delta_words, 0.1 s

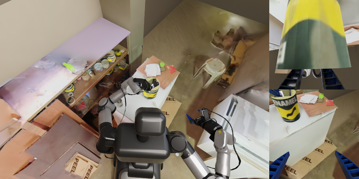R 469 1025 343, -28 60 75, 94 0 35, 102. L 151 1078 640, 59 70 41, -58 1 81, 34. Camera 1245, 0 88 48, 100 0 0

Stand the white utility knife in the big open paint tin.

L left 5 up 5 near 3 tipaway 0 open 2
